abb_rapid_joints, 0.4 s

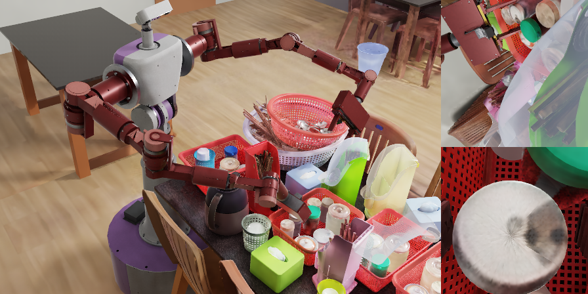R joints -12 84 6 -34 105 62 -56, 708 -62 91, 14 51 -85, 97 -25 1, 60. L joints -16 70 77 -34 -39 -91 49, 715 239 271, -2 -86 -50, 48 43 -76, 91. Camera 1214 -1296 1281, -46 68 -56, 83 56 0
T_ROB_R: MoveAbsJ [-12.0,83.7,5.9,-34.0,105.2,62.1,-55.8], vmax, fine, tool0;
T_ROB_R: g_MoveTo 60.1;
T_ROB_L: MoveAbsJ [-15.6,69.6,76.8,-33.6,-38.9,-91.3,49.2], vmax, fine, tool0;
T_ROB_L: g_MoveTo 91.1;

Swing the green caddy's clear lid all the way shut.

T_ROB_R: MoveAbsJ [-11.2,82.3,5.6,-36.0,105.2,62.6,-54.7], vmax, fine, tool0;
T_ROB_R: g_MoveTo 58.8;
T_ROB_L: g_MoveTo 91.6;
